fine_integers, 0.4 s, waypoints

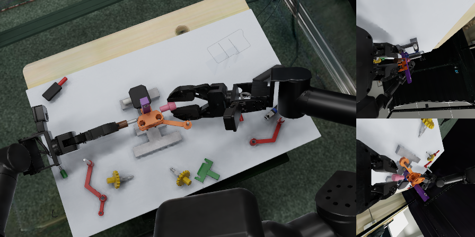R 430 -80 75, 36 87 -34, 70 -2 71, 27. L 432 100 80, -3 -100 -4, -25 -3 97, 20. Camera 131 40 1046, 25 -12 -96, -39 -92 1
43011,-7953,7533,-12753,-20655,-16899,2748,43173,10026,8043,15954,-2247,1654,1972

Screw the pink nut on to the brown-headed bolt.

42997,-7941,7533,-12744,-20661,-16908,0,43146,9734,8084,15839,-2432,2175,0
